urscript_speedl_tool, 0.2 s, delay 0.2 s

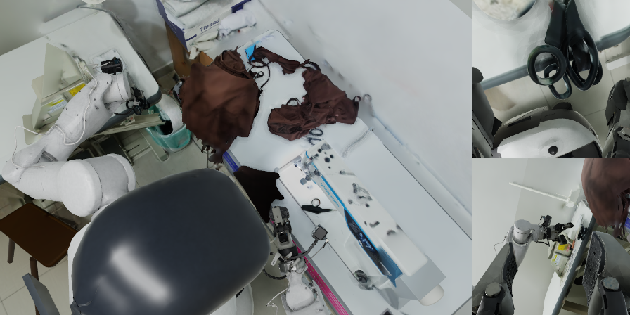R 120 985 195, -23 -16 96, 22 95 22, 58. L -399 1091 632, -11 90 42, 97 1 23, 94. Camera 1167, 0 94 34, 100 0 0

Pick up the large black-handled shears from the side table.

speedl(in_tool([0.000, 0.000, 0.000, 0.00, 0.00, 0.00]), a=5) # right
rq_move(131) # right
speedl(in_tool([-0.005, -0.003, 0.000, -0.01, -0.01, 0.00]), a=5) # left
rq_move(48) # left
